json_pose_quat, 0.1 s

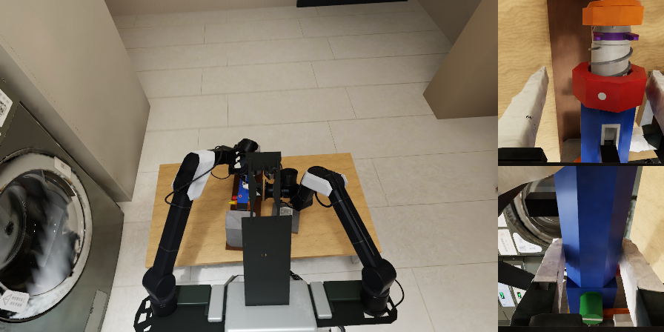R 366 63 441, 12 99 -1, 1 -1 -100, 42. L 448 72 447, 38 -10 -92, -11 -99 6, 81. Camera -189 39 1439, 56 1 -83, -3 -100 -3
{"right": {"position": [0.366, 0.063, 0.441], "rotation": [0.701, -0.711, 0.037, -0.045], "gripper": 0.042}, "left": {"position": [0.448, 0.072, 0.447], "rotation": [0.040, 0.978, -0.048, 0.197], "gripper": 0.081}}

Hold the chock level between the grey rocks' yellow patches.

{"right": {"position": [0.366, 0.062, 0.438], "rotation": [0.700, -0.712, 0.039, -0.042], "gripper": 0.000}, "left": {"position": [0.447, 0.064, 0.447], "rotation": [0.011, 0.978, -0.058, 0.199], "gripper": 0.082}}
